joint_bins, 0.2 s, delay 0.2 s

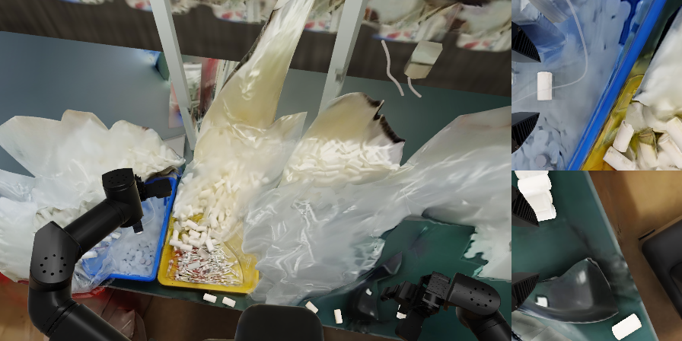R joints 78 -71 -63 -126 26 -38 64, 235 -382 65, 7 11 -99, 52 84 13, 49. L joints 59 125 42 -94 33 49 -59, 470 433 95, -6 12 -99, -93 -38 0, 55. Camera 22 35 1252, 49 1 -87, 2 -100 0

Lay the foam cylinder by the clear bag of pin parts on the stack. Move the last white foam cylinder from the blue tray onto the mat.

125 127 138 116 108 164 125 134 128 128 128 128 128 128 128 151
